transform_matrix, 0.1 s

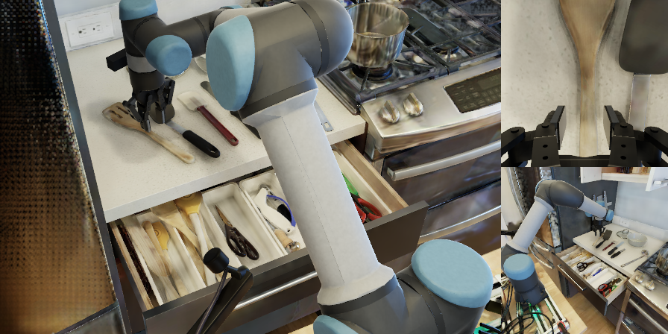R 736 213 62, -1 0 -100, 36 -93 0, 34. Camera -374 508 982, 65 -32 -69, -44 -90 0
matrix: 0.935 0.356 -0.006 0.736 0.356 -0.935 0.003 0.213 -0.004 -0.005 -1.000 0.062; gripper: 0.034

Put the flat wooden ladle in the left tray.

matrix: 0.935 0.356 -0.002 0.741 0.356 -0.935 0.004 0.212 -0.001 -0.004 -1.000 0.049
